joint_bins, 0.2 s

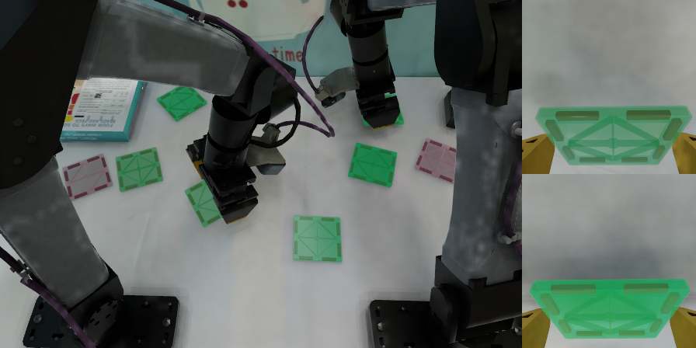R joints 13 126 91 -58 19 -79, 397 -196 21, 1 -33 -94, 100 4 0, 74. L joints -40 101 59 -61 -6 19, 195 90 38, -10 22 -97, -86 -51 -3, 73. Camera -91 3 548, 53 3 -85, 3 -100 -2

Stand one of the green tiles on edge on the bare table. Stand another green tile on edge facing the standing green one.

123 94 98 144 95 130 88 152 119 132 146 156 149 89
